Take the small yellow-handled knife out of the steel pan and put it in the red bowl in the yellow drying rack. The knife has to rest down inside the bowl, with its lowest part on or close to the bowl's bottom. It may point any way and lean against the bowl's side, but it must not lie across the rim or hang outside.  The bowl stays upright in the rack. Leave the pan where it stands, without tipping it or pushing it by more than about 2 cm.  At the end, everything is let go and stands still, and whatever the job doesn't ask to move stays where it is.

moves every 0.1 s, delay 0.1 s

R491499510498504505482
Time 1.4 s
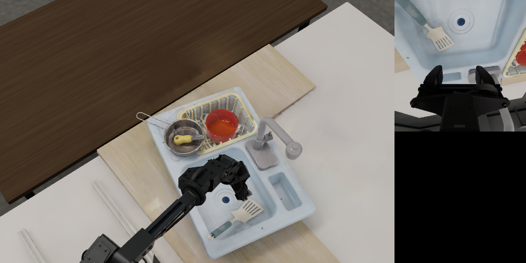C559 R524719352536589527462488591056

R482498518496508510482
R476497527496508511490
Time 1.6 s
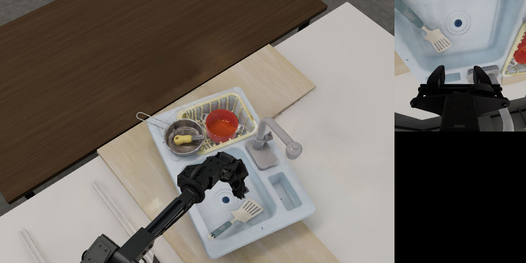C559 R520718355533591525468486594040

R475499527495508512500
R483500519496505509500
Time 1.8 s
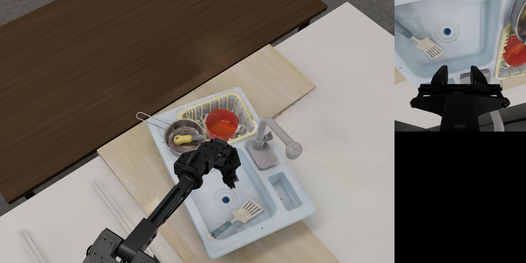C559 R516717361528594520475487596039

R483501519496506510500
R478500523495509512500
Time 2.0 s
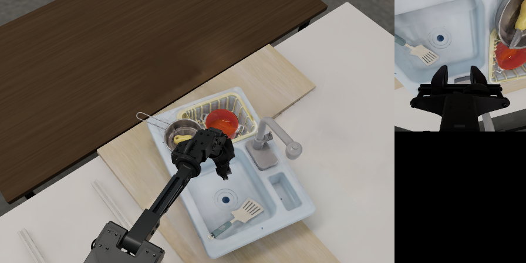C559 R513717364523596517480487597039

R482500520496505509500
R481500520496506510500
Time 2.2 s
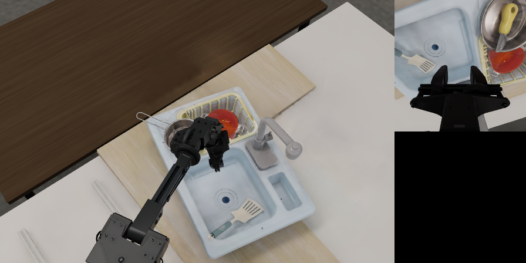C559 R509716369518597514484489598039

R478499523495510512500
R482500519496506510500
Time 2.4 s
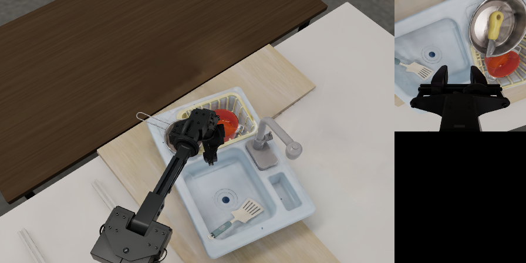C559 R505715373511599511494490599039

R484501517497504509500
R485500516496506509500
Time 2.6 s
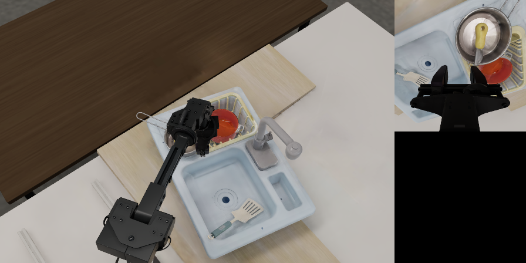C559 R502716376506599509498491600039

R485500517497505508500
R488502513497504507500
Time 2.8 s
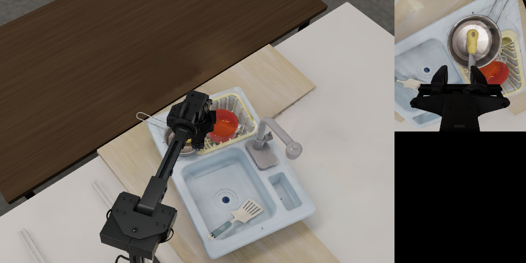C559 R498715380501600507502493600039

R491505509497503506500
R494507506498503505500
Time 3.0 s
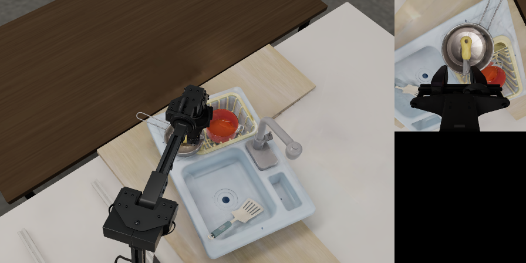C559 R497716382498600506504494600039

R495507505498502504500
R495506504498502503500
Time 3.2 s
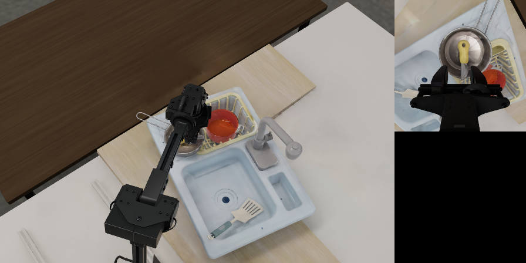C559 R496717383496600505506495600039

R495505504499502504500
R495506504498501504500
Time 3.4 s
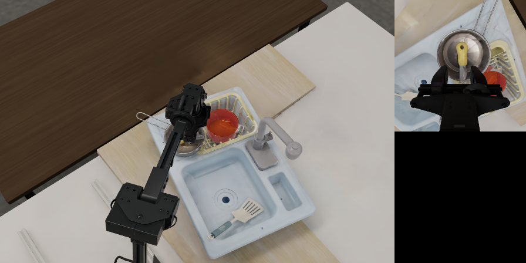C559 R494718383495600505507495600039

R496505505499501503500
R497504503499501503500
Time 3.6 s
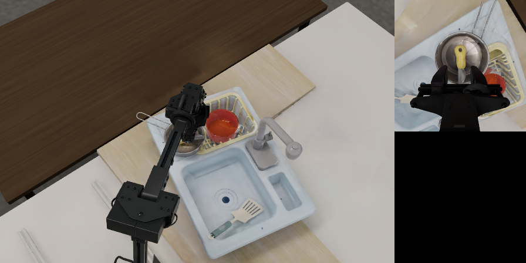C559 R494719384494600505508496600039

R499502501
hold
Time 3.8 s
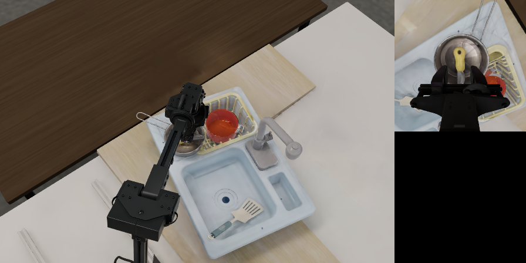C559 R494719385493600504508496600039

hold
hold
R500509500
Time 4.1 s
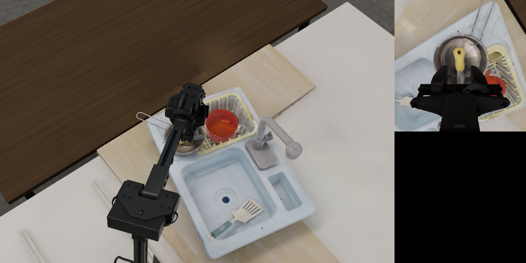C559 R493719385493600505508496600039

R500517499498501501500
R501519499
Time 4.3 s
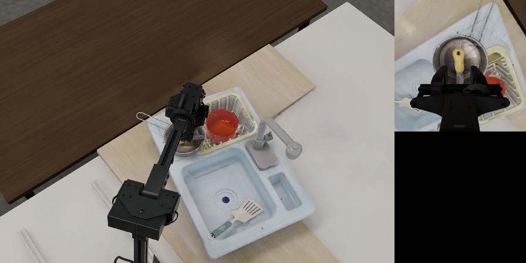C559 R493721385492600504508496600039

R501518499
R501513499
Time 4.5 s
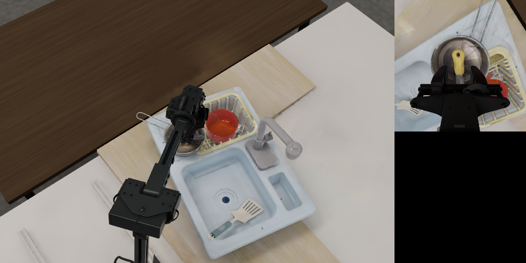C559 R493724385492600503509497600039

R501510499
R501511499
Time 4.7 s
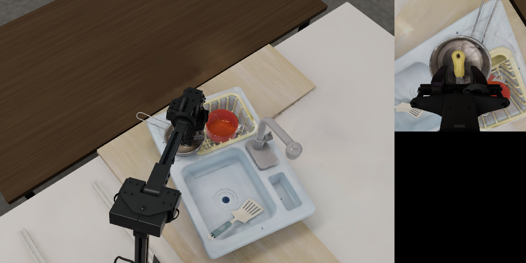C559 R493725385492600503509497600039

R501512498
R501511498
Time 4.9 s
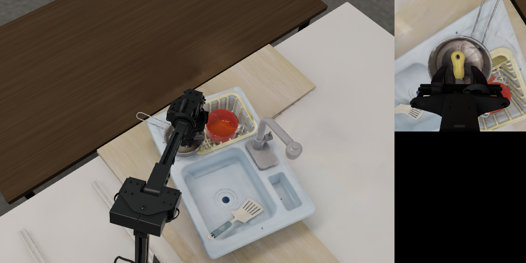C559 R493727385492600503509497600039

R501510499
R501509499
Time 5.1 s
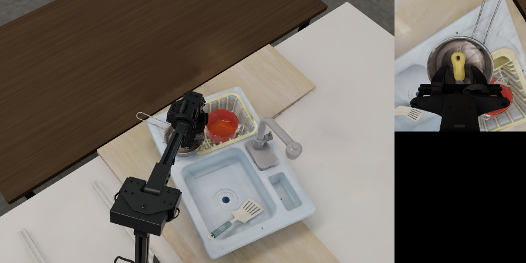C559 R493729385492600503509497600039

R501506499500501501468
R501503499500501501468
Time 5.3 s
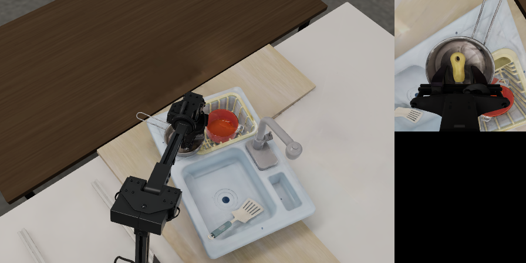C559 R493729385492600503509497600026

R501503499500500500482
R501503499500500500490
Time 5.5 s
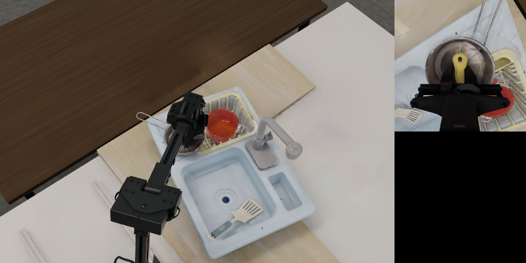C559 R493729385492600503509497600018

R501503499500500500490
R502503499500500500490
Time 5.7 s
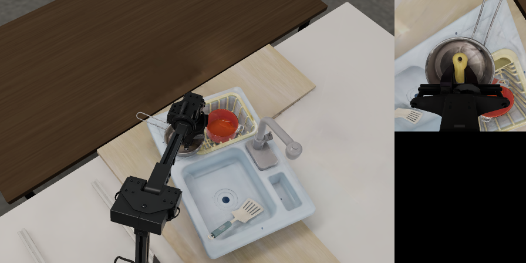C559 R493729385492600504509497600018

R502503499
R502503499
R501503498
R501503499
R501503499
R500503498
R501503498
R501503498
R501503499
R500503499
R500503499
R501503498
R501502498
R501503498
R501486499
R501470499
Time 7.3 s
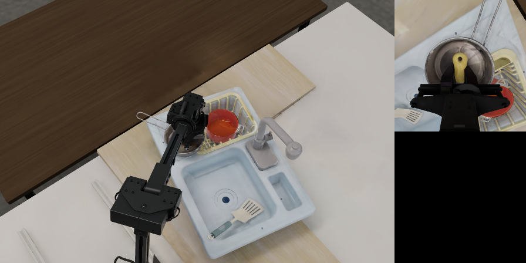C559 R493729385492600503509498600018

R514463507499501496490
R528461517501501491490
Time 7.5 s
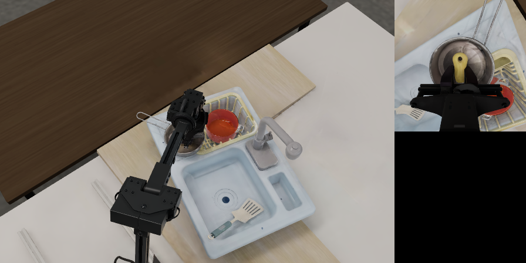C559 R493722386491600502509499600018

R532478520501501491490
R536500518498502493490
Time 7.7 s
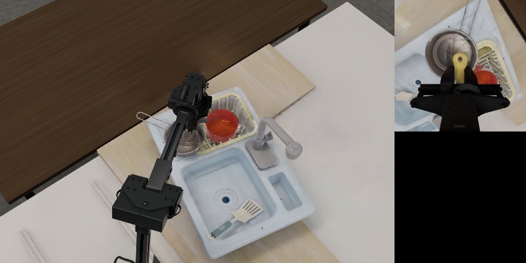C559 R499715391498600506509495599018

R537507517497501493490
R525504510498501495490
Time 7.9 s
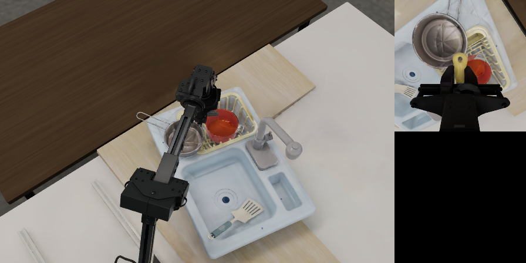C559 R505716395503600504511496599018

R523508509499501495490
R526511511499500494490
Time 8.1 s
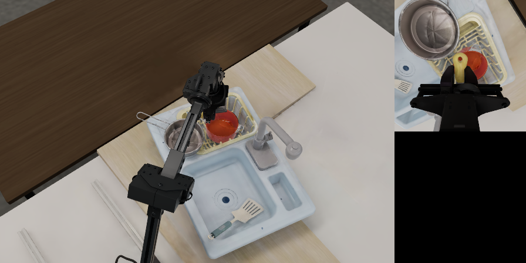C559 R509717397505600505511495599018

R526513510498500495490
R523512507497501496490
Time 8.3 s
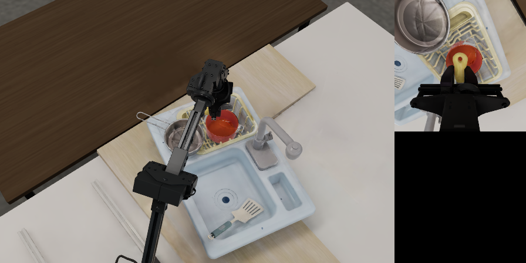C559 R513720400509600504511495599018

R515512503499501497490
R509513500
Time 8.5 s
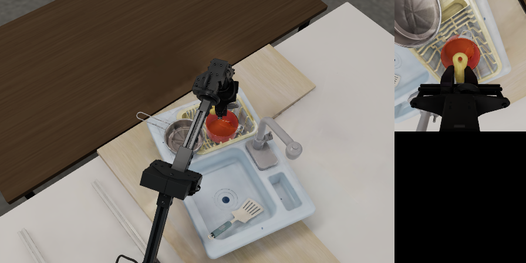C559 R516722401510599503511496599018

R506511498499500498490
R506509498
